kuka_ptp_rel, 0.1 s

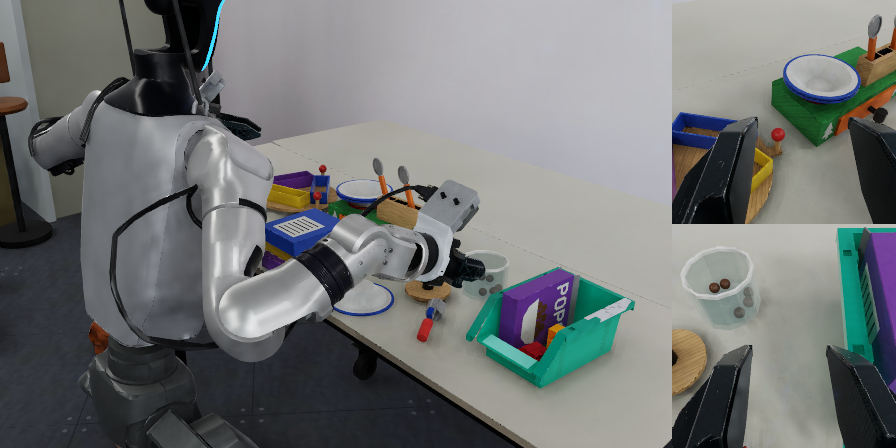R joints 21 -43 -42 -38 67 47 -1, 244 -286 112, 90 2 -44, -1 -100 -8, 34. L joints 11 64 33 -19 -62 26 -36, 280 219 169, 77 -60 -22, -60 -80 7, 41. Camera -430 -789 526, 61 68 -40, 75 -67 0

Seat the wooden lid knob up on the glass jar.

R: PTP_REL {A1 -3.31, A2 1.56, A3 8.22, A4 -1.07, A5 -4.02, A6 -0.05, A7 -4.09}
R: GRIP(33.0)
L: GRIP(42.4)
